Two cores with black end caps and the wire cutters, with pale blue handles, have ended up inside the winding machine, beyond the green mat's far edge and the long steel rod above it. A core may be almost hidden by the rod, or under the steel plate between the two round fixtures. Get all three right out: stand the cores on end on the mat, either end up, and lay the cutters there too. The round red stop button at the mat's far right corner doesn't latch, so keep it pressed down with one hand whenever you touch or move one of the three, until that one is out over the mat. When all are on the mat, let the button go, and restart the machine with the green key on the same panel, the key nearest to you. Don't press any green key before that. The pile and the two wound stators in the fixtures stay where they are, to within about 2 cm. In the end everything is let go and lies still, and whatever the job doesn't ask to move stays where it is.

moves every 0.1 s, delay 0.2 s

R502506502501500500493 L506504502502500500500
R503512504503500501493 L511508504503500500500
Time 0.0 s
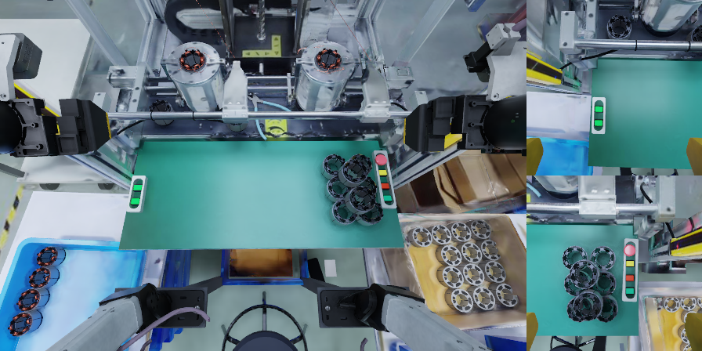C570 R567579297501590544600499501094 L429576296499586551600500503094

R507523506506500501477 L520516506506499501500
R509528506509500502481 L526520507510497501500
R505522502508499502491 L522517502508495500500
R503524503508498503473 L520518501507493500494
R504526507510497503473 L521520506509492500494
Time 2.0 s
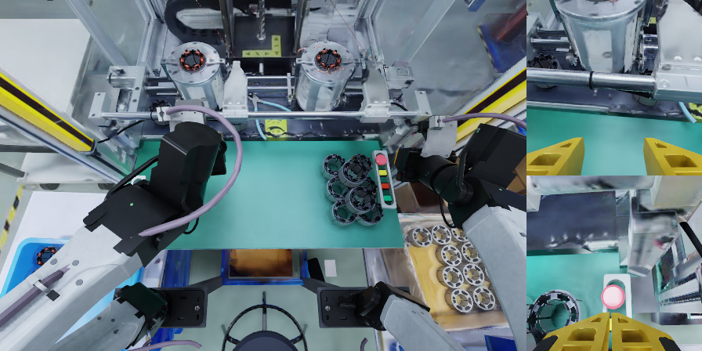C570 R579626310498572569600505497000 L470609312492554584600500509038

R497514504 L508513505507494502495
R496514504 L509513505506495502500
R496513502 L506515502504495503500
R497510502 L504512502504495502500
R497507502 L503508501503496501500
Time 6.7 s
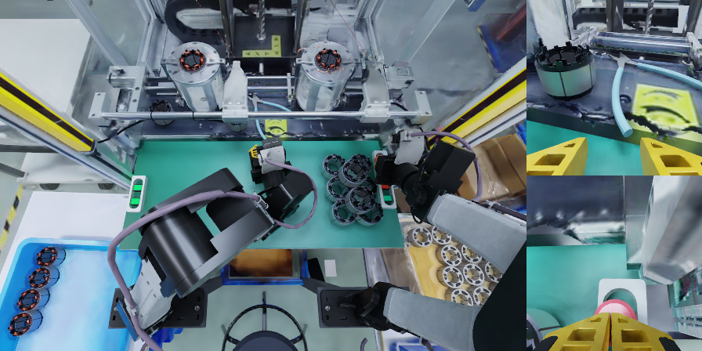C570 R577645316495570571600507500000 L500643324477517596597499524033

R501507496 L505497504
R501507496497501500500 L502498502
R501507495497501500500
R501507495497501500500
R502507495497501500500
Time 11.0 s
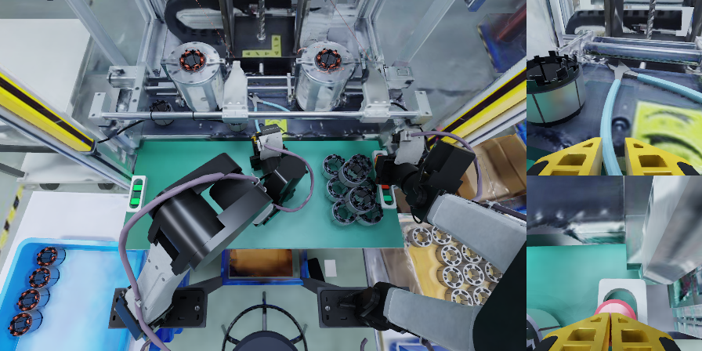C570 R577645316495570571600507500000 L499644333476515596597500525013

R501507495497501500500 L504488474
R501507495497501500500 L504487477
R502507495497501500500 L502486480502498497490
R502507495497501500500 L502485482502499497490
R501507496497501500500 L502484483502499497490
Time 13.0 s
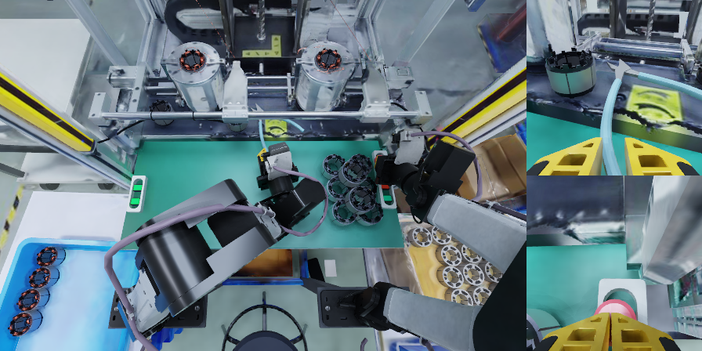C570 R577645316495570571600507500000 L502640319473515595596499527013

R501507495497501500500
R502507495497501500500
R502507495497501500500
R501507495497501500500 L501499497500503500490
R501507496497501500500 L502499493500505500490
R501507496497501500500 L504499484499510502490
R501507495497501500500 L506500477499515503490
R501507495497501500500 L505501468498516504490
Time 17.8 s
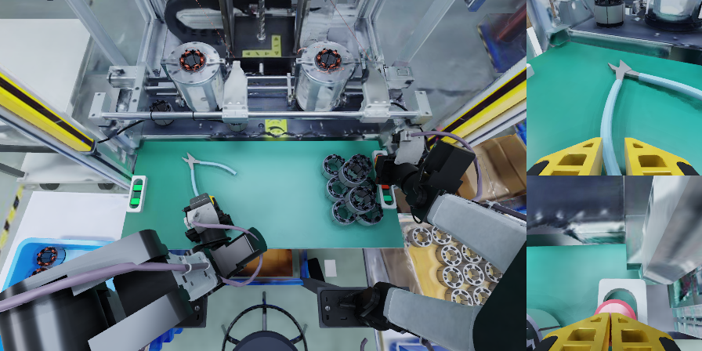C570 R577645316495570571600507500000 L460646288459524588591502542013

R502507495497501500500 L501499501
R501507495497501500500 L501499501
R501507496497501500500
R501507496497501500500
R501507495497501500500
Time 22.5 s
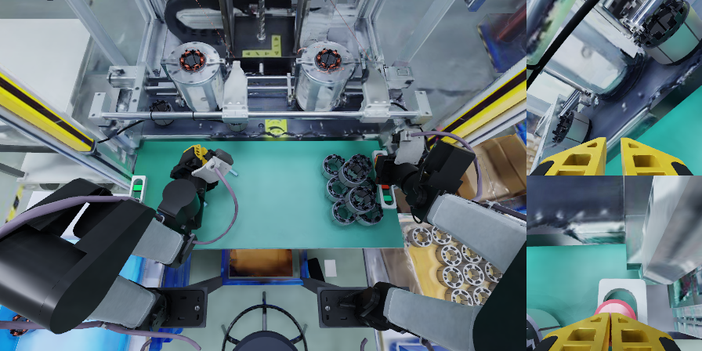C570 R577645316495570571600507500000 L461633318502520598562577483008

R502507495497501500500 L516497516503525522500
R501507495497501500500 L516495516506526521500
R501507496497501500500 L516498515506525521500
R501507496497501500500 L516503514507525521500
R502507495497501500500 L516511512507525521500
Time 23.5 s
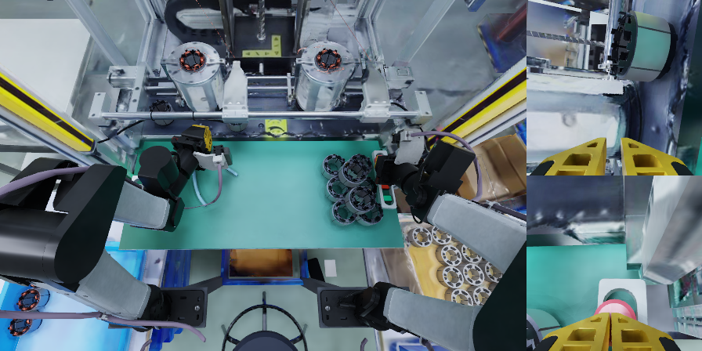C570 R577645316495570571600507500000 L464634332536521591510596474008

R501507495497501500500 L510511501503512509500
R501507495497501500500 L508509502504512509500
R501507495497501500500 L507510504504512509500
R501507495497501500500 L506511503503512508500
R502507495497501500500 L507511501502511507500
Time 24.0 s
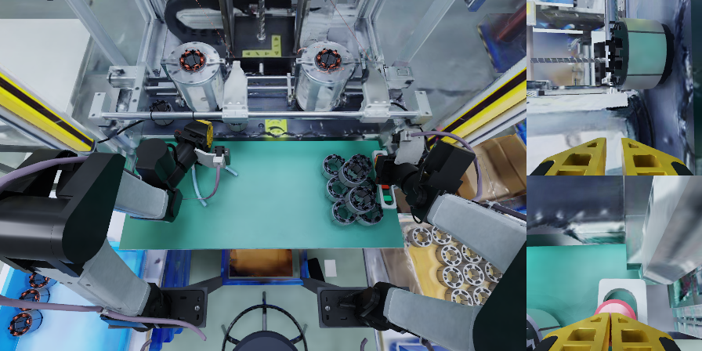C570 R577645316495570571600507500000 L466634335544520588496598480008

R502507495497501500500 L507510499501509505500
R501507496497501500500 L506509498500507503500
R500507496497501500500 L505510497499505502500
R501507495497501500500 L504510497498504501500
R502507495497501500500 L504510497498503501500
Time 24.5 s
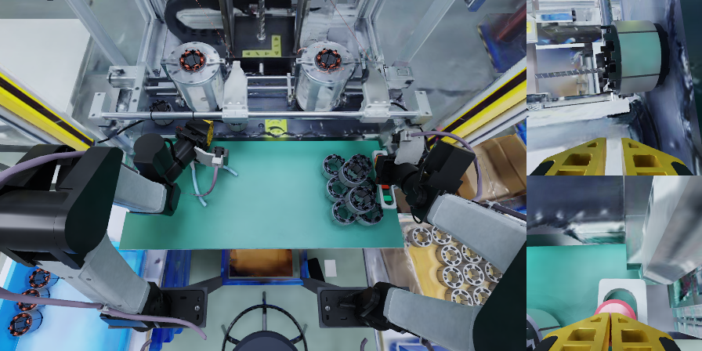C570 R577645316495570571600507500000 L466635336549519585489598484008

R501507495497501500500 L504509498498503501500
R501507495497501500500 L503507498
R501507496497501500500 L502504499
R501507495497501500500 L501502499
R501507495497501500500
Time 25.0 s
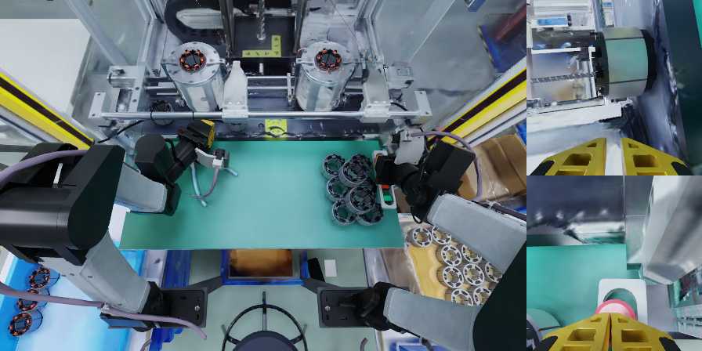C570 R577645316495570571600507500000 L467637335551521583487598483008

R502507495497501500500
R502507495497501500500
R501507496497501500500
R501507496497501500500 L504500505501500502500
R501507496497501500500 L509500509501500504500
R501507495497501500500 L511501515502498508500
R501507495497501500500 L511501520503497511500
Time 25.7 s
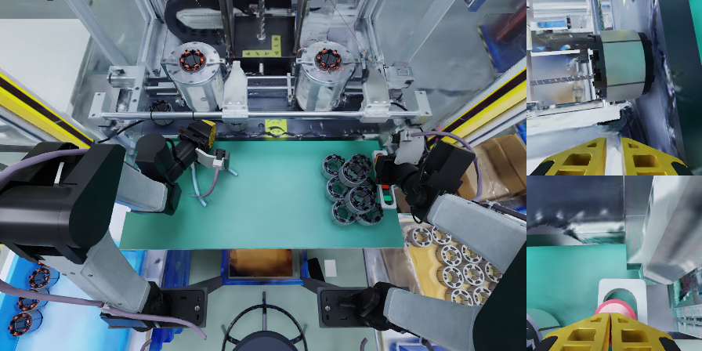C570 R577645316495570571600507500000 L468637336552522583487598483008

R502507495497501500500 L509501521504496512500
R502507495497501500500 L505500521504495512500
R501507496497501500500 L506500515503496510500
R501507496497501500500 L508500510503498508500
R501507496497501500500 L512500506502500506500
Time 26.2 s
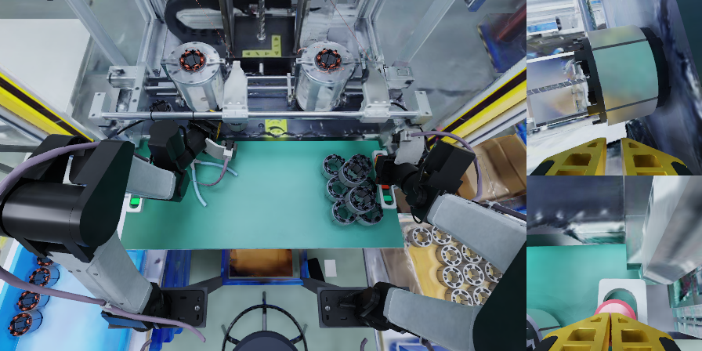C570 R577645316495570571600507500000 L471638343548526584475596485008

R501507495497501500500 L514501504501502505500
R501507495497501500500 L518501503501503505500
R502507495497501500500 L522501502501505505500
R502507495497501500500 L526502500500506504500
R501507496497501500500 L528503498499508503500
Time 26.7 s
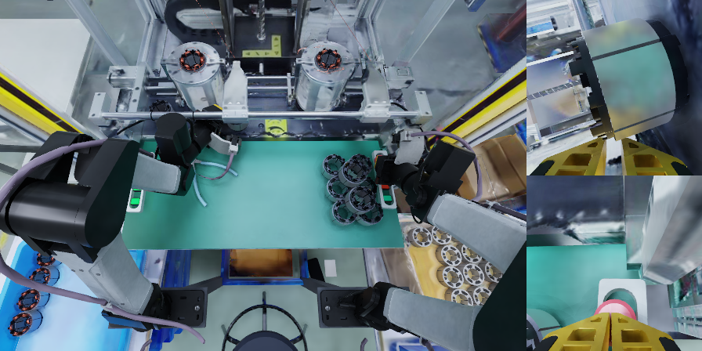C570 R577645316495570571600507500000 L474637347546527585469594487008

R501507496497501500500 L530503495498508499500
R501507496497501500500 L532504491497508496500
R501507495497501500500 L533505489495508494500
R501507495497501500500 L534505488494509491500
R502507495497501500500 L535504487494509490500
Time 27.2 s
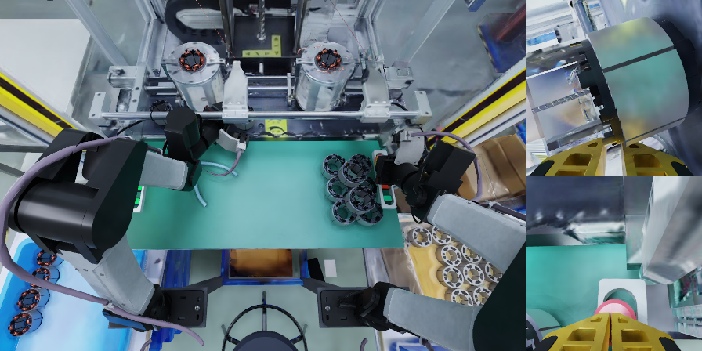C570 R577645316495570571600507500000 L480636348548527583466593489008

R502507495497501500500 L535504486493510489500
R501507496497501500500 L537504485494511490500
R501507496497501500500 L536503484495511492500
R501507495497501500500 L531503486496510494500
R501507495497501500500 L529503486496509495500
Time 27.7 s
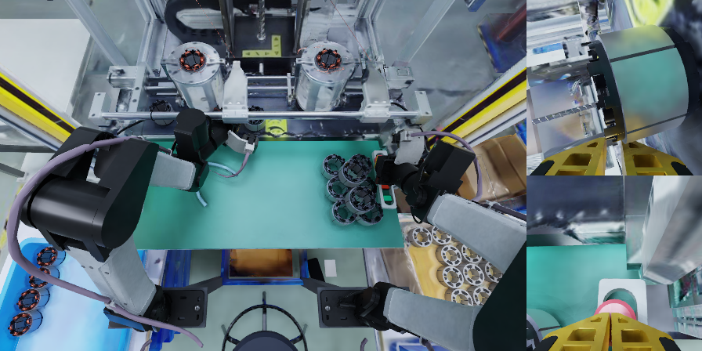C570 R577645316495570571600507500000 L487636347555526579473595487008

R501507496497501500500 L527502487496509495500
R501507495497501500500 L526502487496508495500
R502507495497501500500 L525502488497508495500
R502507495497501500500 L524502488497508495500
R501507496497501500500 L524502488497508496500
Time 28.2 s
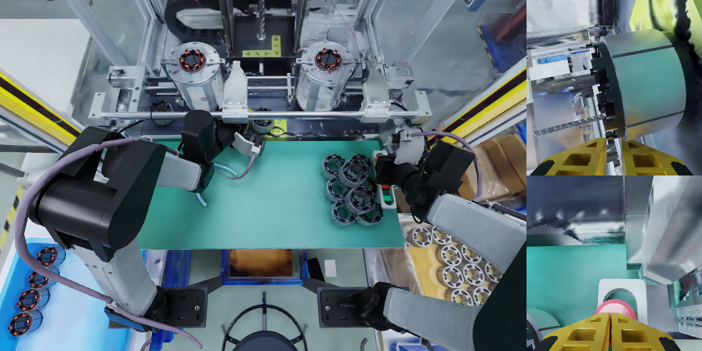C570 R577645316495570571600507500000 L492636345560526576476596487008

R500507496497501500500 L524501488497508496500
R501507495497501500500 L523502488497508496500
R502507495497501500500 L519502489497507496500
R501507495497501500500 L516501491497506497500
R501507496497501500500 L516501491498506497500
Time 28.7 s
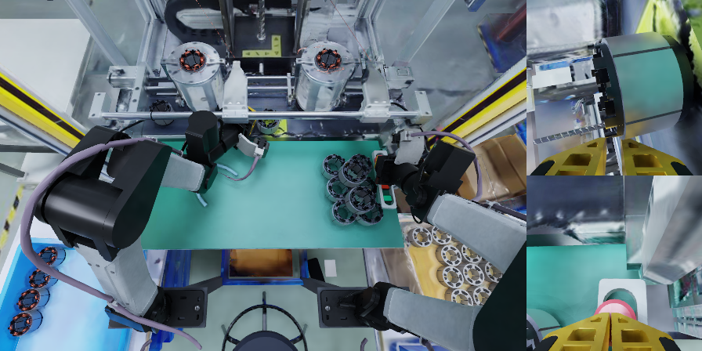C570 R577645316495570571600507500000 L495637344562525574477596487008

R501507495497501500500 L515501491498506497500
R502507495497501500500 L515501491498505497500
R502507495497501500500 L513501492498505498500
R501507496497501500500 L510501494499503499500
R501507496497501500500 L504501497
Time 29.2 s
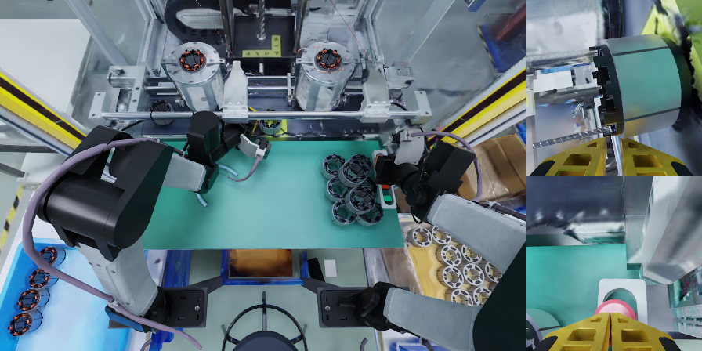C570 R577645316495570571600507500000 L498637343565524572479597486008

R501507496497501500500
R501507495497501500500 L498501501
R501507496497501500500 L498501501
R501507495497501500500 L498501501
R502507495497501500500 L498501501
R502507495497501500500 L498501501
R501507496497501500500 L498501501
R501507496497501500500 L498501501
R501507495497501500500 L498501501
R501507495497501500500 L498501501
R501507495497501500500 L497501496500499499500
R501507495497501500500 L495500491500499498500
R502507495497501500500 L494500479500499495500
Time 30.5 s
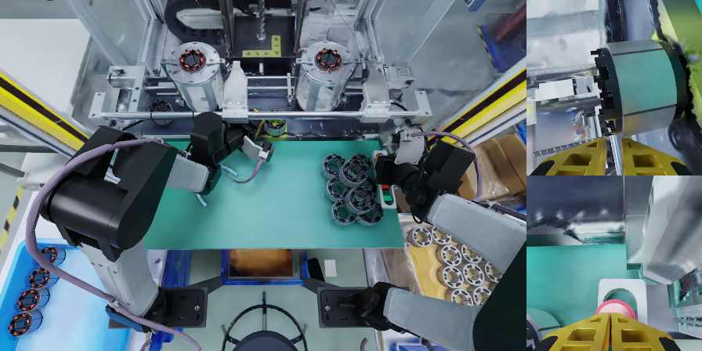C570 R577645316495570571600507500000 L500637341567524570479597487008

R501507495497501500500 L494499470500498492500
R501507496497501500500 L496498468497495489500
R501507495497501500500 L497497471494491488500
R502507495497501500500 L496495481491486485500
R501507495497501500500 L494491491489483483500
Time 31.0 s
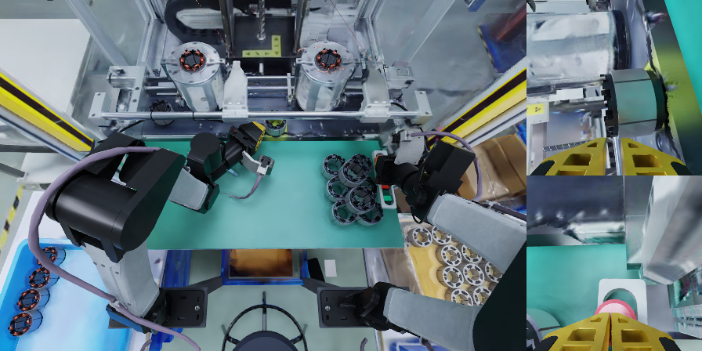C570 R577645316495570571600507500000 L501636331569517570488599489008

R501507496497501500500 L493487499489481481506
R501507496497501500500 L492485502489481479506
R501507495497501500500 L492481503490481478512
R501507495497501500500 L491481503490481477509
R502507495497501500500 L491480503491481476511
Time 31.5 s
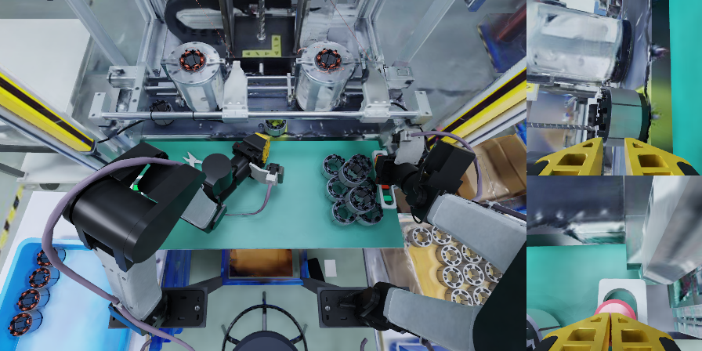C570 R577645316495570571600507500000 L503637325563515576506597476013

R502507495497501500500 L492477503492481476507
R501507495497501500500 L492477503492481476509
R501507496497501500500 L491476503492480476507
R501507496497501500500 L491477503492480475510
R501507495497501500500 L491478503492480475507
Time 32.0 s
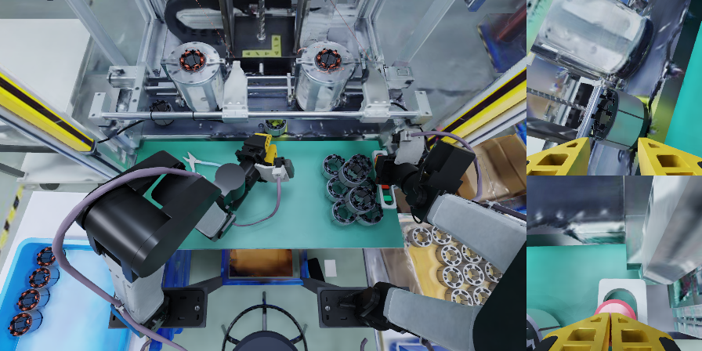C570 R577645316495570571600507500000 L505635323551512585537586465032

R501507495497501500500 L491478504492480475509
R501507495497501500500 L491475505493481475506
R501507495497501500500 L493475508496481473509
R501507495497501500500 L494476510498481472507
R501507495497501500500 L495484512499482471510
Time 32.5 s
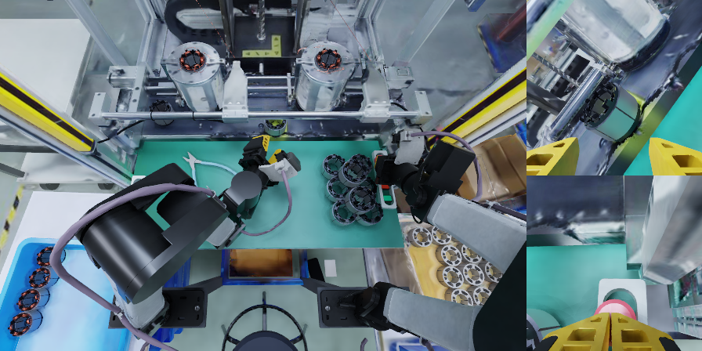C570 R577645316495570571600507500000 L506635321538515591563569463047

R501507495497501500500 L494493512499482472507
R501507495497501500500 L494503512499483473508
R502507495497501500500 L494506511498483474505
R502507495497501500500 L495504512499483474507
R501507496497501500500 L494501511500484475505
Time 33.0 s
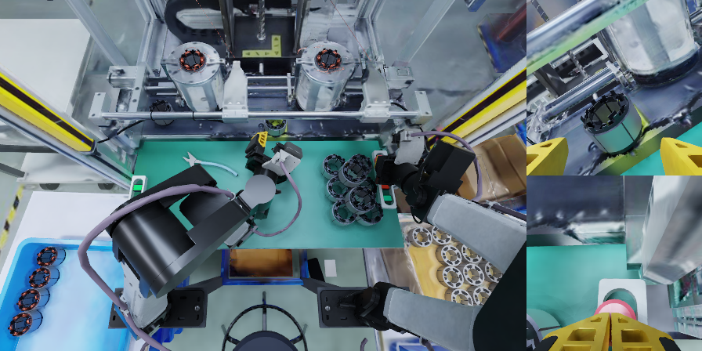C570 R577645316495570571600507500000 L508634323525508596586543474061

R501507496497501500500 L493499510500486480500
R501507496497501500500 L492499508500488483505
R501507495497501500500 L494498508500488483505
R501507495497501500500 L495500508500489483500
R502507495497501500500 L495499507501491487500
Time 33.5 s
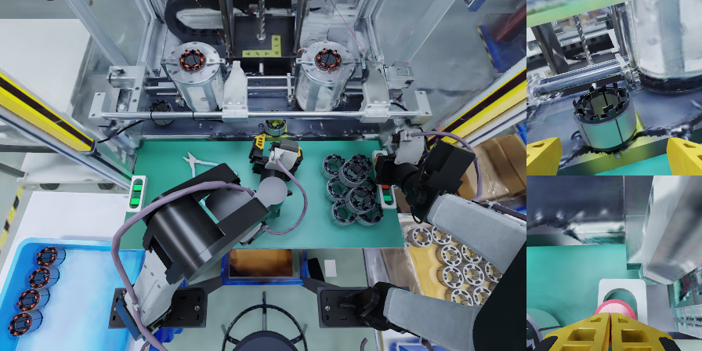C570 R577645316495570571600507500000 L509637325514505599597520486069

R502507495497501500500 L493499506500491489510
R501507496497501500500 L494499506500491490510
R501507496497501500500 L495496506501493492505
R501507496497501500500 L494497505501494495500
R501507495497501500500 L493497504501495498500
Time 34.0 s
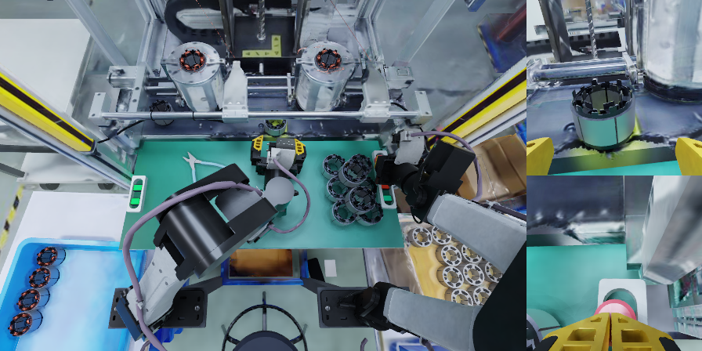C570 R577645316495570571600507500000 L510639326507504600600505493079

R501507495497501500500 L494496504501496498500
R502507495497501500500 L495495504501496499500
R501507495497501500500 L495494504501497499500
R501507496497501500500 L496495504501497499500
R501507495497501500500 L497496503
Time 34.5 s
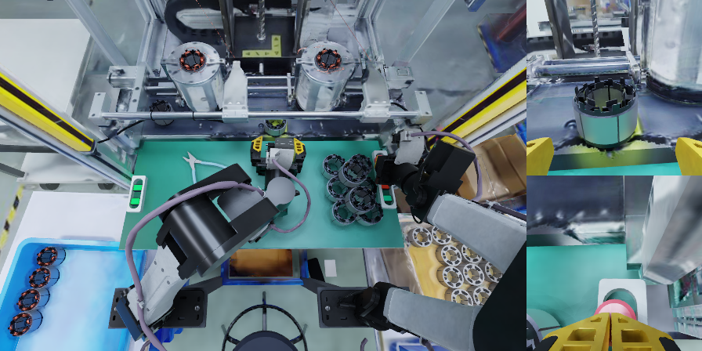C570 R577645316495570571600507500000 L509639327505504600600503495080

R501507495497501500500 L498496502
R501507495497501500500 L499497501
R501507495497501500500 L499498501
R502507495497501500500 L500498501
R502507495497501500500 L500498501
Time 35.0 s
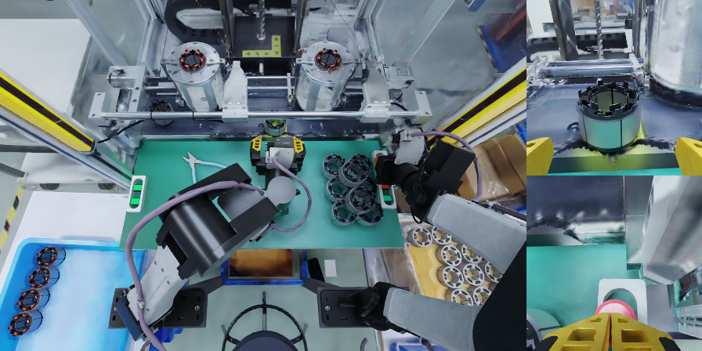C570 R577645316495570571600507500000 L509639327503504600600503497080

R501507496497501500500 L500498501
R501507496497501500500 L500497501
R501507496497501500500 L500497501
R501507495497501500500 L500497501
R501507495497501500500 L500497501
R502507495497501500500 L500497500
R502507495497501500500 L497498507
R501507496497501500500 L494499514501498500500
R501507496497501500500 L494500519
R501507496497501500500 L498503518501500501500
R501507495497501500500 L501508514500501502500
R501507495497501500500 L503513508499502503500
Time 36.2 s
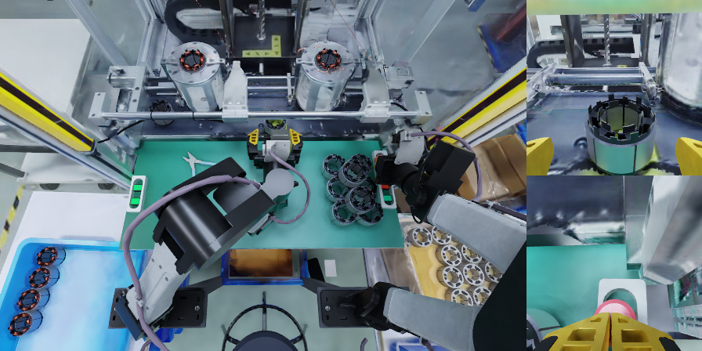C570 R577645316495570571600507500000 L506636332499501600600500501080

R502507495497501500500 L503517506498502504500
R502507495497501500500 L502519506498502505500
R501507496497501500500 L501518507498502505500
R501507496497501500500 L501518505498502505500
R501507495497501500500 L502518505498502505500
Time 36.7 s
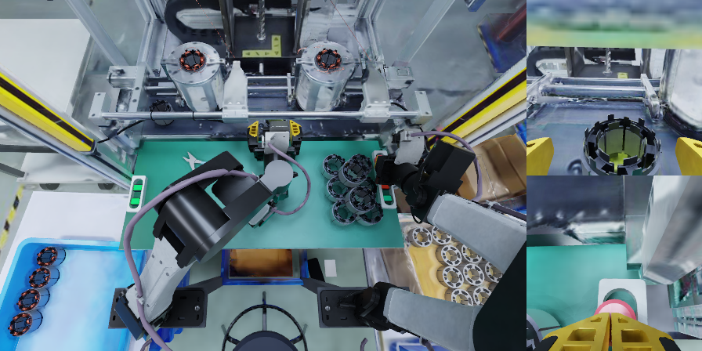C570 R577645316495570571600507500000 L506635336498499600600497502080

R502507495497501500500 L502517505498502505500
R501507495497501500500 L502517503498502505500
R501507496497501500500 L501517501498502505500
R501507496497501500500 L502517499497502505500
R501507495497501500500 L502517499497502505500
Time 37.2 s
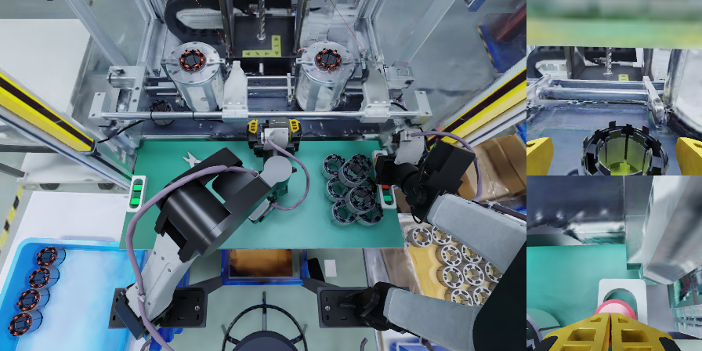C570 R577645316495570571600507500000 L506635339498498600600497502080

R501507495497501500500 L502516499498502505500
R502507495497501500500 L502516499498502505500
R501507495497501500500 L501514498498502504500
R501507496497501500500 L501506499
R501507495497501500500
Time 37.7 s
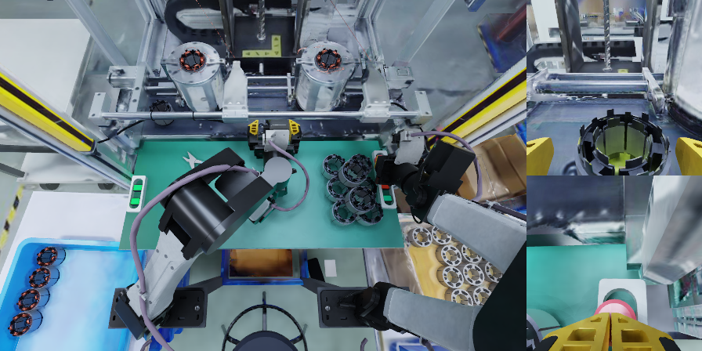C570 R577645316495570571600507500000 L506639339499500600600501501080

R501507495497501500500
R501507496497501500500
R501507495497501500500
R502507495497501500500 L499502499
R502507495497501500500
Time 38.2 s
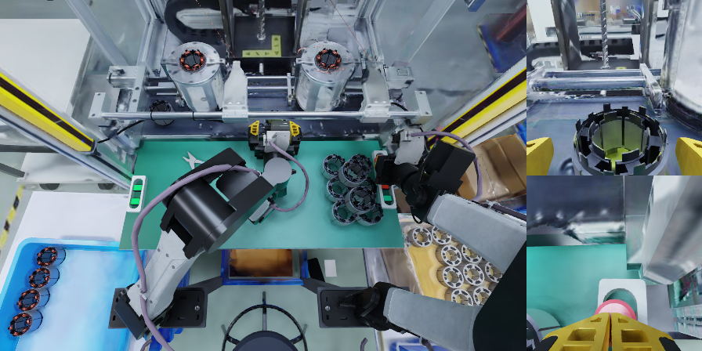C570 R577645316495570571600507500000 L507639339500500600600502500080

R501507496497501500500 L499502499
R501507496497501500500
R501507495497501500500
R501507495497501500500
R501507495497501500500 L499501499500499500460
R501507496497501500500 L499501499500499500460
R501507495497501500500 L499501500499499501460
R502507495497501500500 L498501500499499501460
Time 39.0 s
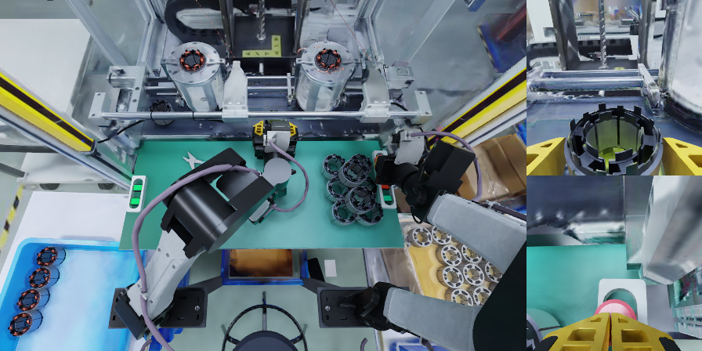C570 R577645316495570571600507500000 L507639339501500600600501499059

R502507495497501500500 L498501500500499500460
R501507495497501500500
R501507496497501500500 L499500497
R501507496497501500500 L499499495
R501507495497501500500 L499497487499500501490
R501507495497501500500 L499494480
R501507495497501500500 L499493475497501501490
R501507495497501500500 L502492473497502500490
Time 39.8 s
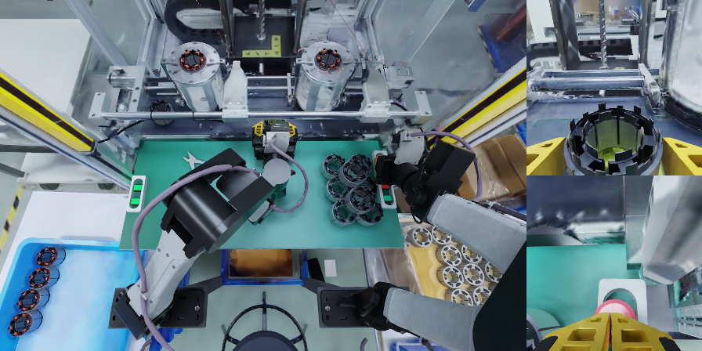C570 R577645316495570571600507500000 L507639338501500600600502499059

R501507495497501500500 L505491475498503499490
R502507495497501500500 L507490479498503498490
R501507495497501500500 L508490483499503498490
R501507496497501500500 L508489485499504498490
R501507496497501500500 L508489486500504498490
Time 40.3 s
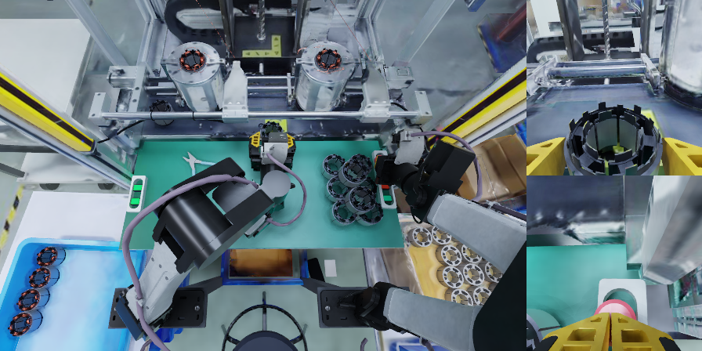C570 R577645316495570571600507500000 L505639330501504600600504499059

R501507495497501500500 L509488486500504498490
R502507495497501500500 L509487487500504497490
R502507495497501500500 L509487487500505497490
R501507496497501500500 L509486490501504497490
R501507496497501500500 L509486493501504496490
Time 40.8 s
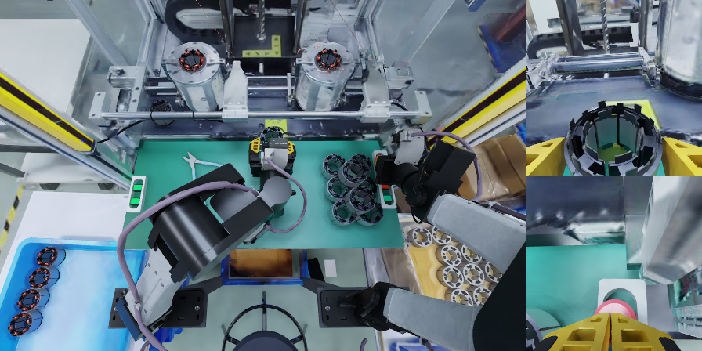C570 R577645316495570571600507500000 L505639326502507600600505498059

R501507495497501500500 L509486495502503496490
R501507495497501500500 L509486496502503496490
R501507495497501500500 L509486496502503496490
R501507495497501500500 L509486497502503496490
R501507495497501500500 L509486498502503496490
R501507495497501500500 L507486500502502495490
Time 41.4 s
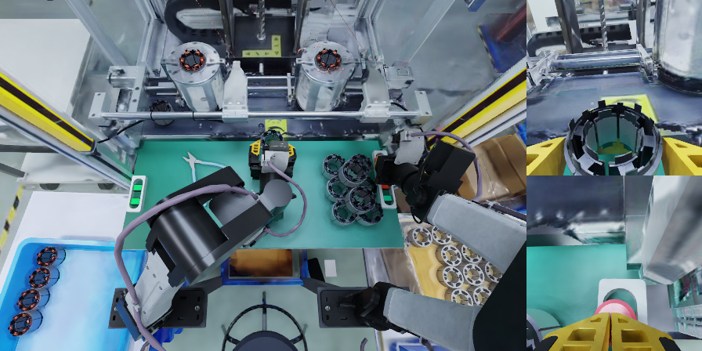C570 R577645316495570571600507500000 L505640324503508600600506497059

R502507495497501500500 L504487502502501496490
R501507495497501500500 L502491502502501497490
R501507496497501500500 L501496501
R501507496497501500500
R502507495497501500500 L499499501
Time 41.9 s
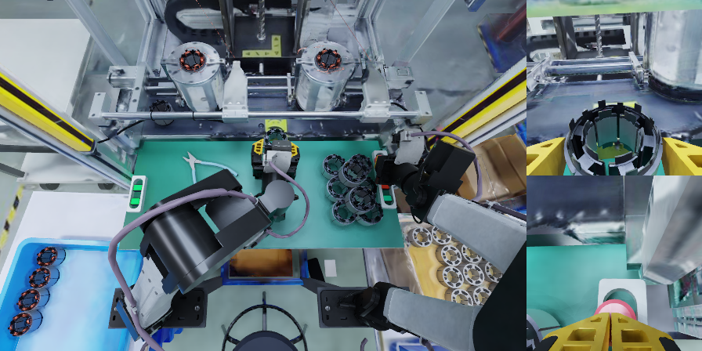C570 R577645316495570571600507500000 L507637323505507600600503494059

R502507495497501500500 L499499501
R501507495497501500500
R501507496497501500500
R501507496497501500500
R501507496497501500500 L501504496499498500490
